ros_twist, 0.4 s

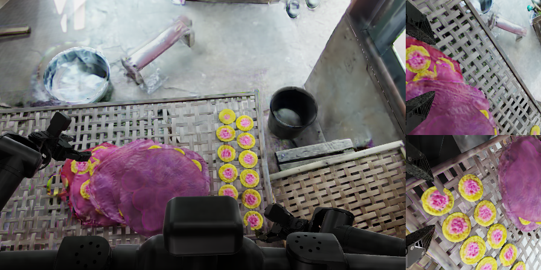R 160 -211 51, 23 47 -85, 87 -49 -3, 82. L 410 461 160, 34 -24 -91, -57 -82 0, 87. Camera 31 -18 1283, 36 2 -93, 1 -100 -2

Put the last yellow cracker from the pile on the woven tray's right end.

right_twist: {linear: {x: 0.029, y: -0.191, z: 0.117}, angular: {x: 0.03, y: -0.01, z: 0.02}}
right_gripper: {position: 0.082}
left_twist: {linear: {x: 0.000, y: 0.000, z: 0.000}, angular: {x: 0.00, y: 0.00, z: 0.00}}
left_gripper: {position: 0.088}
